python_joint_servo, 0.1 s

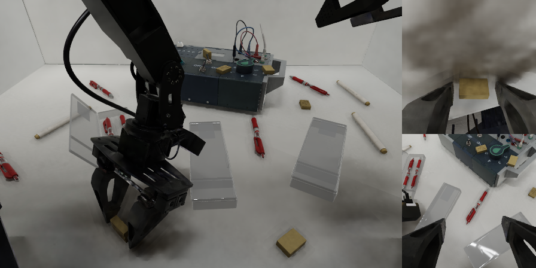R joints 30 -53 63 3 33 2, 212 -163 255, 60 41 -69, 49 -87 -9, 68. L joints -56 21 45 -6 48 -10, 88 118 23, -31 28 -91, -67 -74 0, 48. Camera -104 13 312, 81 0 -59, -1 -100 0
right.servo_j([0.524, -0.933, 1.107, 0.046, 0.584, 0.034])
right.gripper.move(0.068)
left.servo_j([-0.977, 0.372, 0.784, -0.111, 0.840, -0.172])
left.gripper.move(0.048)

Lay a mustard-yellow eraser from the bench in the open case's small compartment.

left.servo_j([-0.976, 0.372, 0.784, -0.111, 0.840, -0.172])
left.gripper.move(0.045)
